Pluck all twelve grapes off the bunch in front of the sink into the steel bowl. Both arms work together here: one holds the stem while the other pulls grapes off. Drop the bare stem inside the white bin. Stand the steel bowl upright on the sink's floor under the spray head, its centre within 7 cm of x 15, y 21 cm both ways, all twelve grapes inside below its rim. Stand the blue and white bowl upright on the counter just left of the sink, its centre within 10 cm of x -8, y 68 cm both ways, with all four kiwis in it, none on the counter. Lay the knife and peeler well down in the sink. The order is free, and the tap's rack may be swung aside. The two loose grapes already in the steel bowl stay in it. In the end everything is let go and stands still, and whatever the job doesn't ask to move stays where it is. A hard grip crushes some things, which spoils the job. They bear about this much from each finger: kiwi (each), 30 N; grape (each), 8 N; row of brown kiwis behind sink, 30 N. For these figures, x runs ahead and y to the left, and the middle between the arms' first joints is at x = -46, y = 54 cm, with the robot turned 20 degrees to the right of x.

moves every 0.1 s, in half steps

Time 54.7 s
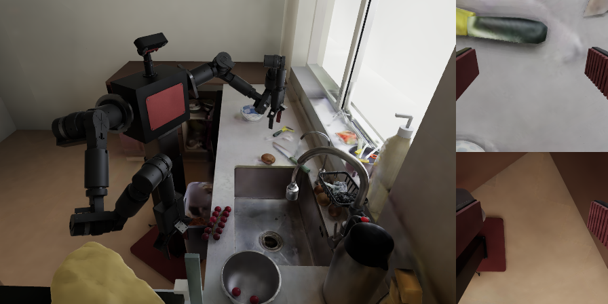C535 R459705394502600498445499417086e407674399 L569692589497600498444497417088e564665635

R506490498497510495460 L505490497505500489460
R517478496493522490460 L508482497513500479460
R515480497494516492460 L505486497510502483460e525458505
R516480499494516492474e498486487 L505484497510502483462e530448511
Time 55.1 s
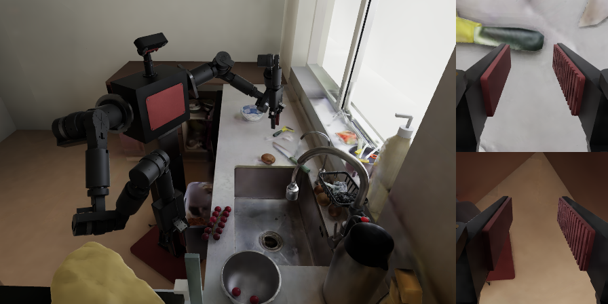C535 R461702394505600495435500424036e408674400 L570689587509600502445507417033e567660633

R518476498492522491493e498484482 L511478502516500477482
R514480495493512493500 L507484500512502482494
R515480497493514493500 L508484497510502483500e520454491
R517476496490522490500 L508480497514502478500e525442488
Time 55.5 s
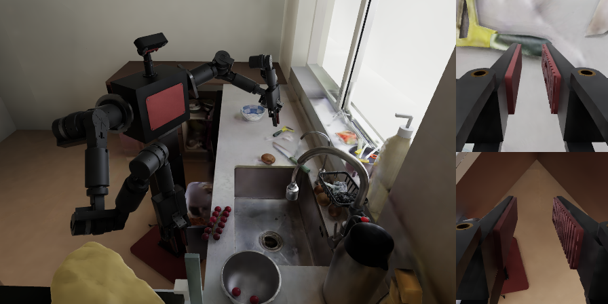C535 R463698393509599489425500434032e409672398 L572685586523597510447521418018e571651630

R515480497493516490500e496484483 L508484502512502482500
R516480499494516492500e494480477 L509482499511502480500
R515476494492520491500 L509478496513500477500e514454467
R515480497493514493500 L505484494510502483500e516448484
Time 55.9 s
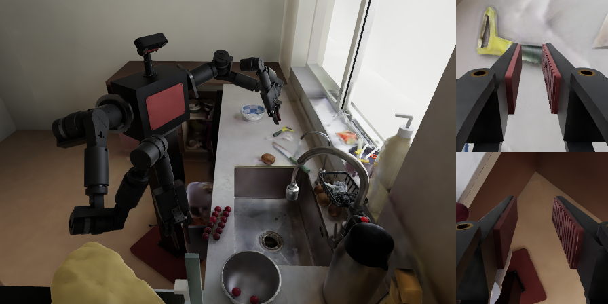C535 R466694392513598484416502445032e409669396 L573681584537592517450534420018e573643625

R509490499497504495500 L507494503505502494500
R504496499e495490489 L503500505
R504496499e494490487 L499502506
R503498501 L499502506
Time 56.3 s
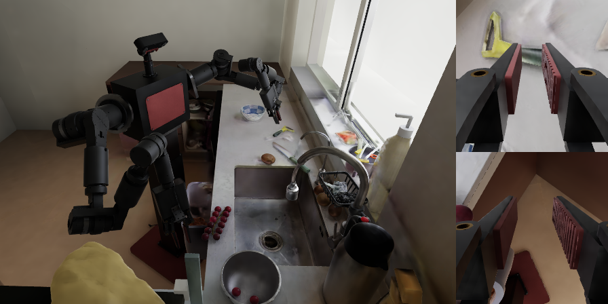C535 R466694392514598483416502446032e409668395 L574680584538591517451536421018e574640625

L501502504
R504498499
hold
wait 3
R503500505501502502500e506498501
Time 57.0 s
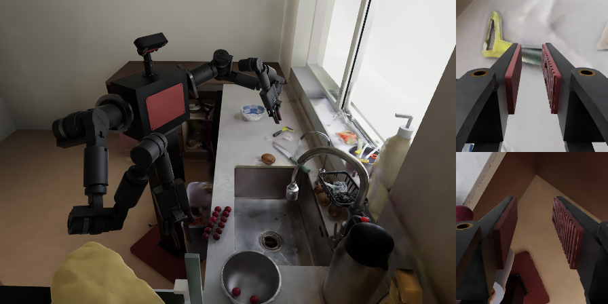C535 R466694392514598483416502446032e409668396 L574680585538591517451536421018e574640625

R516502516507508500500e514498507
R533504531511516498500e527498515
R549508547516522499500e539496522
R561508560519526499500e551492528
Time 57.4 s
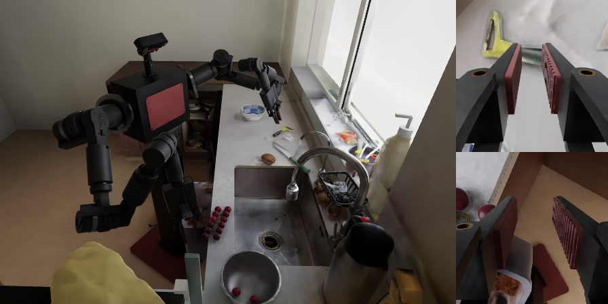C535 R474695399512599490409507460032e415667399 L574680585538591517451536421018e574640625

R568506572520530501500e558488535
R572506581519532504500e564482541
R574504587519534506500e566478544
R571502590514536507500e566472547
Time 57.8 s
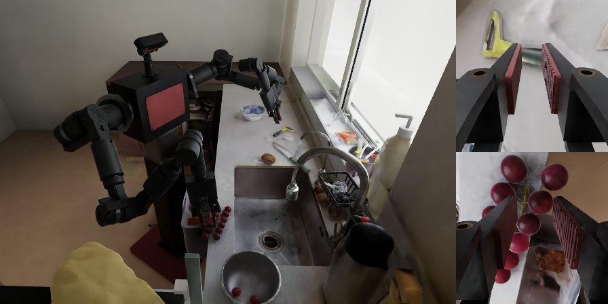C535 R488696415508600500401508487032e428663407 L574680585538591517451536421018e574640625

R564500590510534508500e563470546
R556498585506532508500e559466547
R550498577502530511500e555464545
R541496567498526508500e547466541
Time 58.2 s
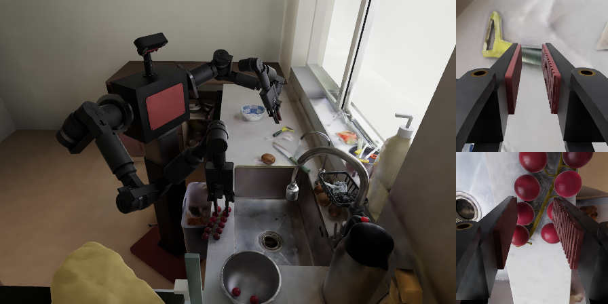C535 R499696431502600502401502512032e439657415 L574680585538591517451536421018e574640625

R532496553497520507500e538470535
R523498540498514504500e527478525
R514498524497508502500e516486516
R506498508e507494507
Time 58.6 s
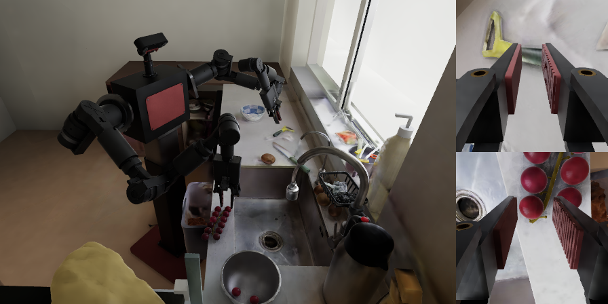C535 R503696438499600500402499522032e443653420 L574680585538591517451536421018e574640625

hold
hold
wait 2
L500502493e501500497
L500506471495498496500e500496490
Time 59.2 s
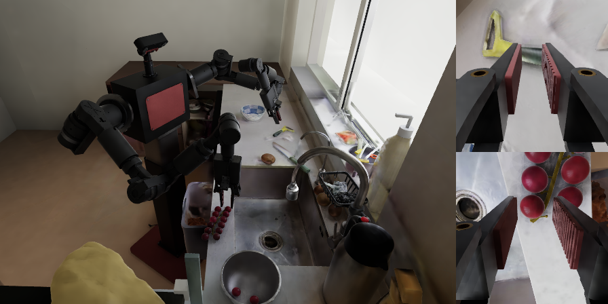C535 R503696438499600500402499522032e444653420 L574681584538591517451536421018e574640624

L501510441487498492500e500490483
L504514410479498487500e500484476
L508514383473500485500e500478468
L509512361469504483500e500474461
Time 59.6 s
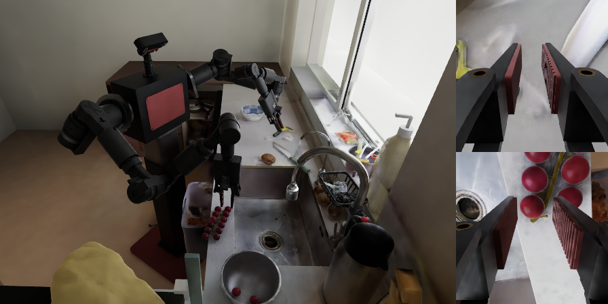C535 R503696438499600500402499522032e444653420 L575684564546589503455527415018e575636618

L507510340465506480500e498468455
L503504324461510478500e497464449
L498496313458516478500e496462447
L486490306458524478500e493458447
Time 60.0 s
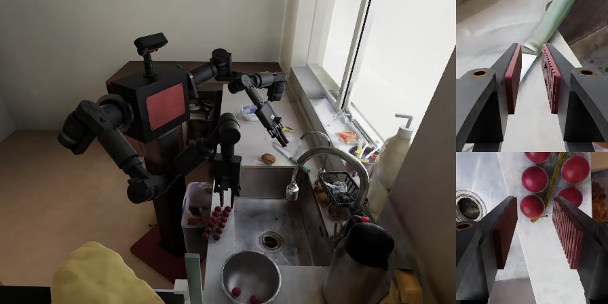C535 R503696438499600500402499522032e444653420 L575684527557578474450508414018e574629609

L473486308461530478500e490456446
L456484315464536479500e487454446
L438488327468540481500e486454447
L423496344474544484500e483456451
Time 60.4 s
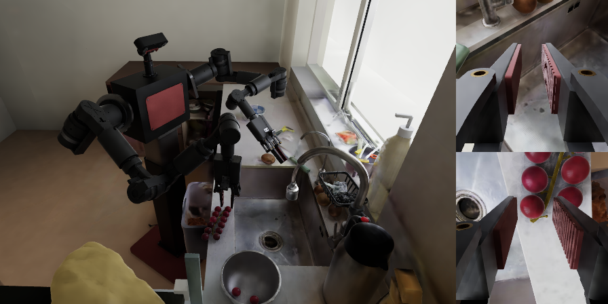C535 R503696438499600500402499522032e444653420 L564682489555559441430495429018e571620598

L414506367482546484500e484458455
L408518393488546486500e483460461
L408530418492546488500e485462467
L417538443498542489500e486464473
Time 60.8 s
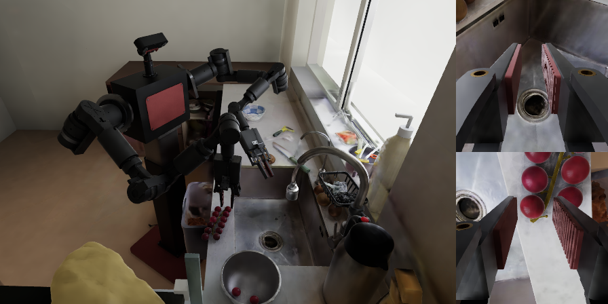C535 R503696438499600500402499522032e444653420 L545687469537549421410497456018e568613590

L430542465503536491500e486470476
L443540481504528495500e489476481
L460532491504520495500e491484487
L478520496502512496500e494490492
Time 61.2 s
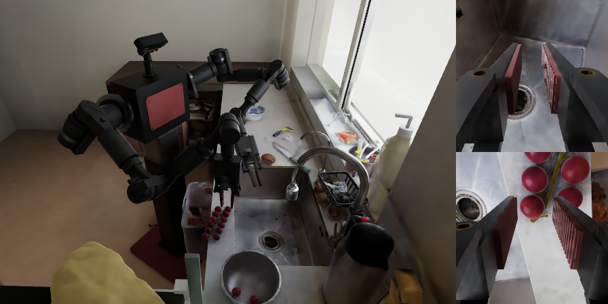C535 R503696438499600500402499522032e444653420 L535694465524550417404501472018e566608587

L492508498e498496497
hold
hold
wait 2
L494498495498502501500e499500498
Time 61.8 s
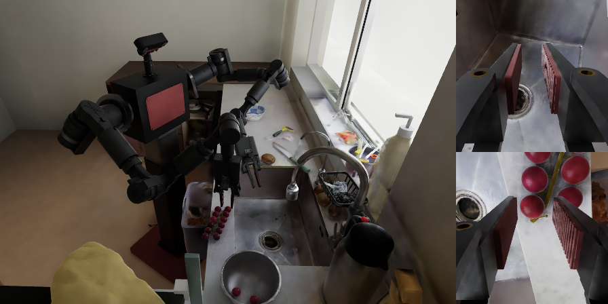C535 R503696438499600500402499522032e444653420 L534694465523550416403501474018e566608587

L481490479495506503500e500506500
L463482460489512505500e503518501
L447474447483520507500e504528502
L437472444481524508500e503536505
